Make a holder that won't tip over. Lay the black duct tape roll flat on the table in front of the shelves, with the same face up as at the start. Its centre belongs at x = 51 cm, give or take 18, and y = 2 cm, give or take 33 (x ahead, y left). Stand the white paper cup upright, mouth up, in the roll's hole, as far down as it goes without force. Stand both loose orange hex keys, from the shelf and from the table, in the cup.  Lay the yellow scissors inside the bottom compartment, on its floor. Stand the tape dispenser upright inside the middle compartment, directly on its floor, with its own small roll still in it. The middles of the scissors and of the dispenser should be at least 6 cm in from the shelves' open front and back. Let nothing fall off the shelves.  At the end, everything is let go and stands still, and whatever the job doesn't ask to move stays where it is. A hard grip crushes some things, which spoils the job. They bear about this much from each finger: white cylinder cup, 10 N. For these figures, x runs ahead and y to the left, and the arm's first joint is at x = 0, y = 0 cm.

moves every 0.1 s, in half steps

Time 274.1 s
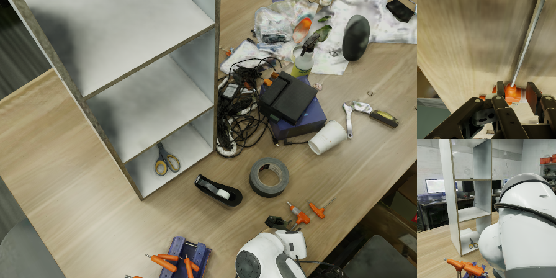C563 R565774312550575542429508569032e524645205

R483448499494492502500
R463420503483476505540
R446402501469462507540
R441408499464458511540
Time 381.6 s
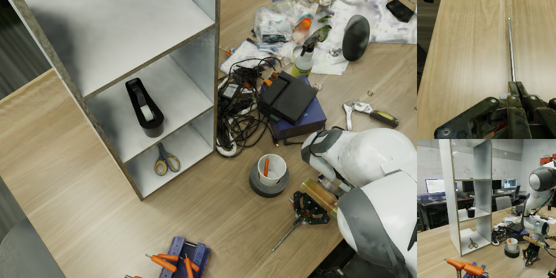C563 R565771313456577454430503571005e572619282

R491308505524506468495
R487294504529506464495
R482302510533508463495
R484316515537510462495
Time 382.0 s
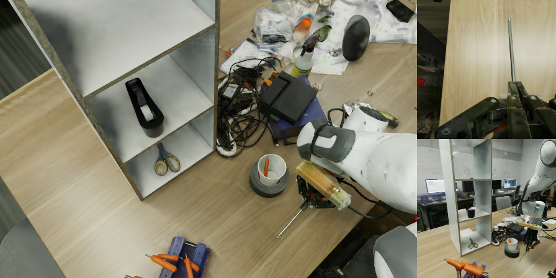C563 R566744319474590464432510573005e574598263

R483344528539512461495
R482366539539512463495
R481396554539510463495
R479418569541510463495
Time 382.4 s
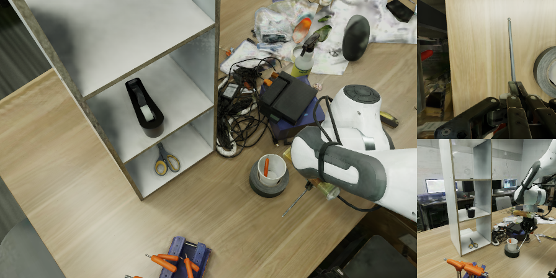C563 R565723328496598482438512578005e583586247

R479444575540508465495
R476460580536508468495
R476468601540508461495
R476472624546508453495
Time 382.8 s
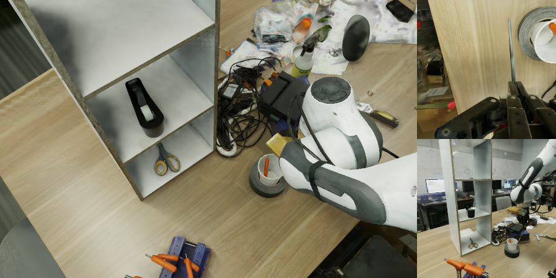C563 R564715340517599500445509583005e581586244

R476486628549508448495
R472498623549506448495e370562520
R474520595541502456495e378564518
R479534569534500467495
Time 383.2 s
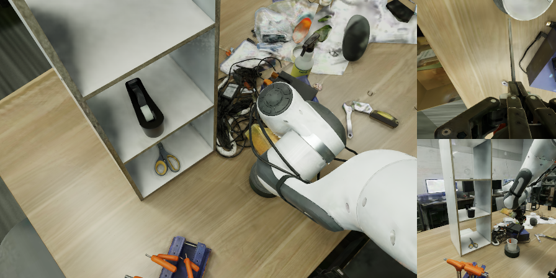C563 R563714355541589519451504587005e568592246

R483532542521498481495
R487520527514496490495
R487508519508494498495
R485500513505494503495
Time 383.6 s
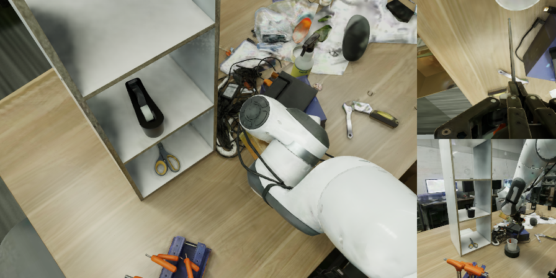C563 R563717359549584525453502588005e560597247

R483500507503494503495
R482502503501492504495
R485504500501494504495
R489504497
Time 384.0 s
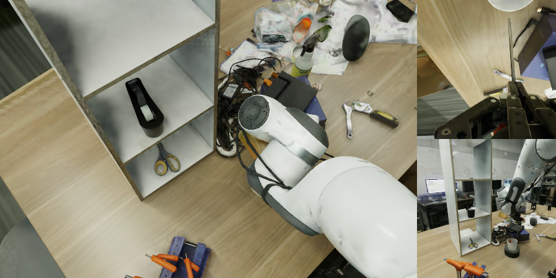C563 R561716360547584527451499587005e559597247

R496506495
R503506495
R505504494
R503502497
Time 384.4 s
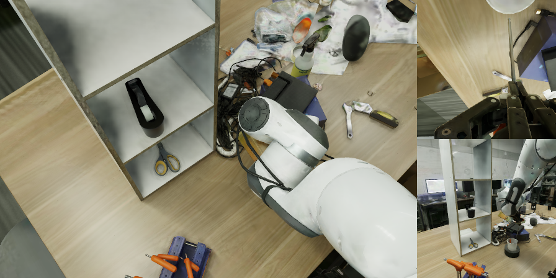C563 R561717360547584527451499587005e559597247

hold
hold
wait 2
R488514495
R480528489
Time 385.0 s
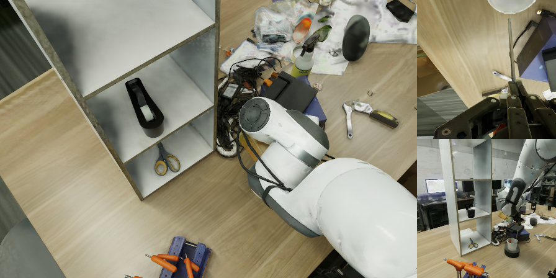C563 R561717360546584527450500586005e559597247

R475550487
R473568487
R476580490
R479586494
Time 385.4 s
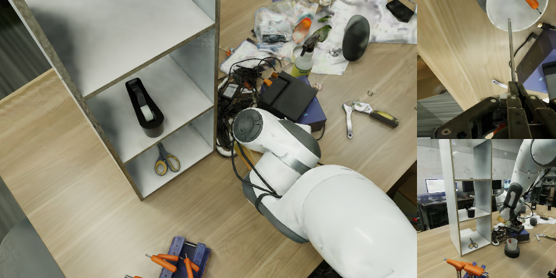C563 R557725357546585527448500585005e555600247

R482588497
R485588498
R485584500501506502495
R484582503501506502495
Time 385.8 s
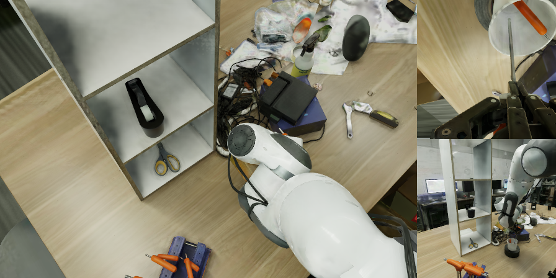C563 R555736355546584527448501585005e550606249

R485568505501506502495
R484556509502506501495
R486544508502506501495
R486540508501506504495
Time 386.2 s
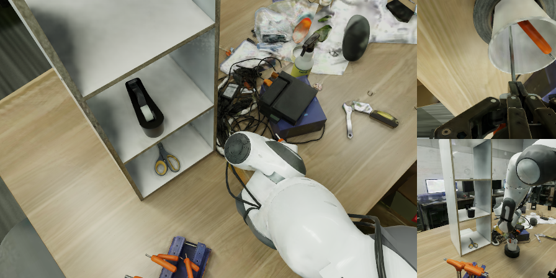C563 R554743354547584528447501585005e546610251

R488530508501508504495
R490524509501508504495
R492518509501508504495
R492516507501506504495
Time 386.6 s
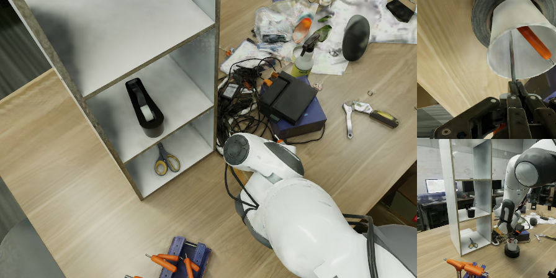C563 R554744355547584528448501585005e546612252

R492516507501506504495
R492516507501506504495
R493514506
R497510505
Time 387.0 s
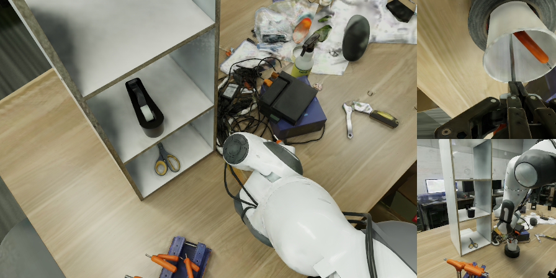C563 R553746355546585527449500586005e546612253

R499504502
hold
hold
hold
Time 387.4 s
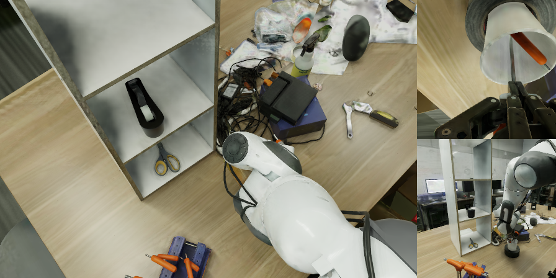C563 R553746356546585527450499587005e545613253

hold
hold
R501498498499500498519
R501498498499500498519
R501498498499500498518
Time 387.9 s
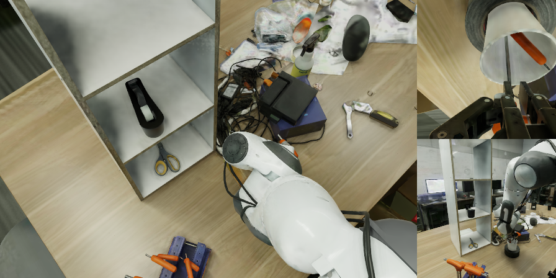C563 R553746356546585527450499587020e545613253

R501498498499500498508
hold
hold
hold
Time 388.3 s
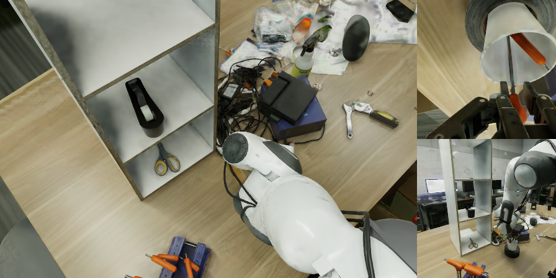C563 R553746356546585527450499587024e545613253

hold
hold
hold
hold
R490478495
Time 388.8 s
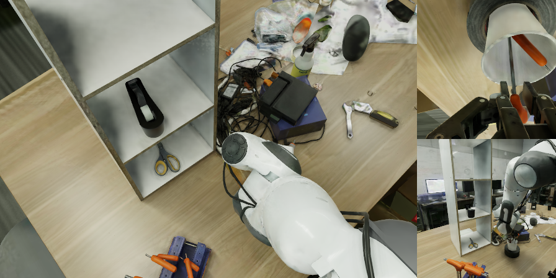C563 R553746355546584527450500587024e545612253

R480456487
R455418476500500500540
R437388463499500502540
R431380456499500502540
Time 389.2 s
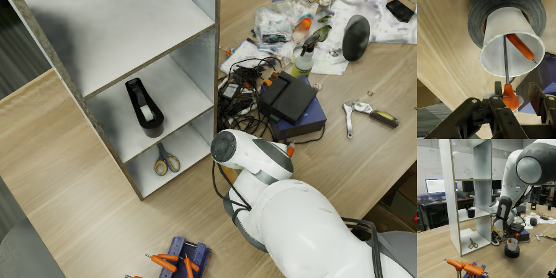C563 R546737353547584527450501586042e546609248

R436382452499500504540
R455408461499500504540
R472432471501502502531
R493460483501502502522
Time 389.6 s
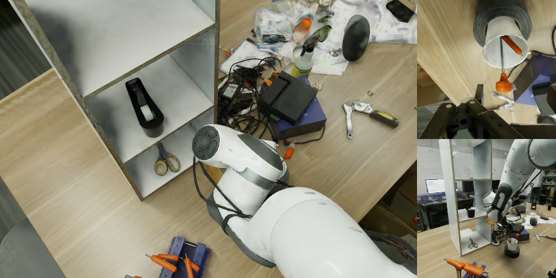C563 R537724347546585526450500587081e551601242

R504480493500500500512
R508490498
R508492500
R508494500
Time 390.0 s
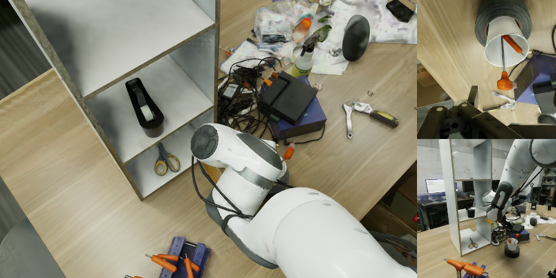C563 R537723347546585526450501587088e552600241

R508494500
R506494498
R505496496
R503496495
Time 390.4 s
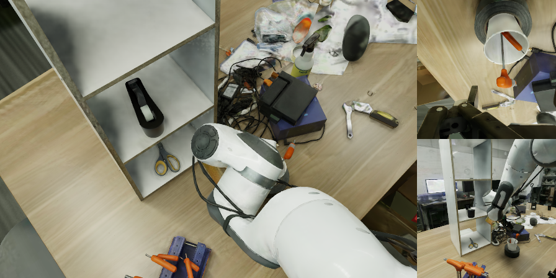C563 R537722347547584527450500586088e552600241

R503498495
hold
hold
hold
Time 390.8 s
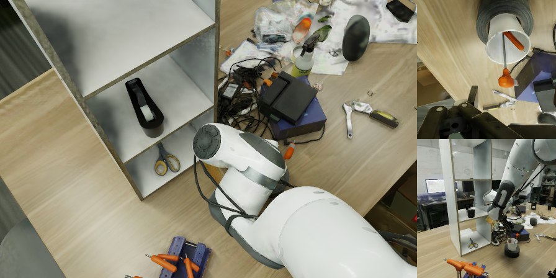C563 R538722346546585526450501587088e553599241

hold
R499502502
R497502503
R497502503
R497502503
R497502503
R497502503
R497502503
R497502503
R497502503
R497502503
R497502503
R497502503
R499502502
R499502504
R499502504
R499502504
R499502504
R499502504
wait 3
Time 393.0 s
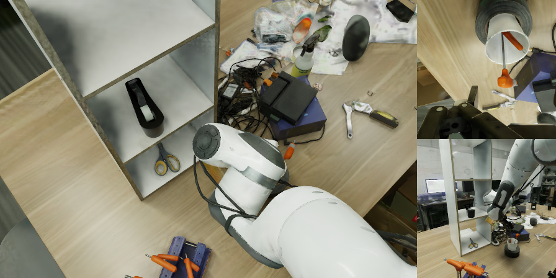C563 R538722347546585527450500586088e553599241

done
